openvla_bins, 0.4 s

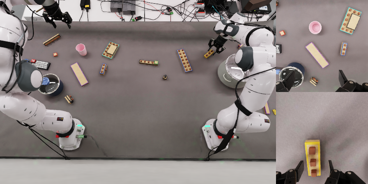R 626 -340 1365, -19 50 84, 64 71 -28, 54. L -464 -397 993, 2 43 90, 100 5 -4, 89. Camera 1214, -1 -34 -94

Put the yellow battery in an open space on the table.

126 132 137 128 128 128 153 128 128 128 128 128 128 255
